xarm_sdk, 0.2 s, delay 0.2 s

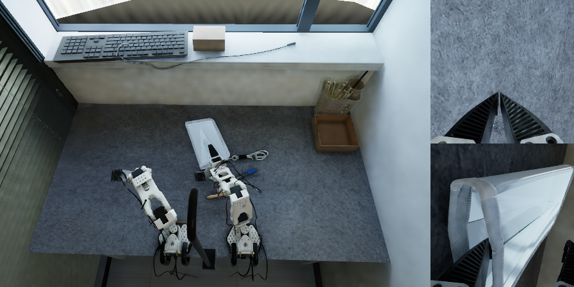R 281 -4 35, 79 31 -53, 49 20 85, 54. L 167 223 79, 21 12 -97, 98 1 21, 0. Camera -154 -37 927, 48 2 -88, 1 -100 -2
right.set_servo_cartesian([280.9, -3.6, 35.2, 122.2, 0.4, 111.6])
right.set_gripper_position(401)
left.set_servo_cartesian([167.2, 223.0, 79.1, 167.6, -6.4, 92.2])
left.set_gripper_position(0)

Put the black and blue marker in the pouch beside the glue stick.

right.set_servo_cartesian([248.9, -16.7, 41.5, 123.9, 0.4, 111.6])
right.set_gripper_position(404)
left.set_servo_cartesian([170.0, 225.8, 86.2, 167.7, -6.4, 92.2])
